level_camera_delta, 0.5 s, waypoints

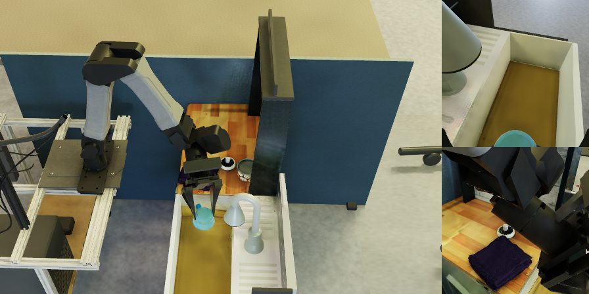R -42 1062 794, 17 54 -82, -97 -2 -22, 45. Camera 1184, 0 71 70, 100 0 0

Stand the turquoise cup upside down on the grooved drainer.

R530467510495453494494
